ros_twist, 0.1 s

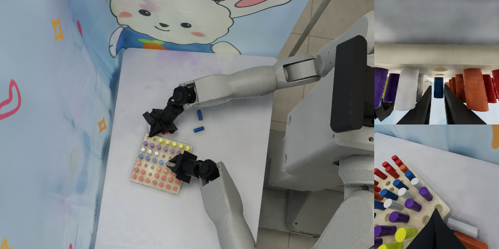R 578 -8 29, 51 64 -57, 66 -72 -23, 0. L 487 93 39, 70 -10 -71, 14 99 0, 18. Camera 396 278 1399, 4 -25 -97, -99 -16 0

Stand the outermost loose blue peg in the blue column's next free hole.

right_twist: {linear: {x: 0.005, y: 0.003, z: 0.000}, angular: {x: 0.00, y: 0.00, z: 0.00}}
right_gripper: {position: 0.000}
left_twist: {linear: {x: 0.004, y: -0.003, z: 0.028}, angular: {x: 0.00, y: 0.00, z: 0.00}}
left_gripper: {position: 0.027}
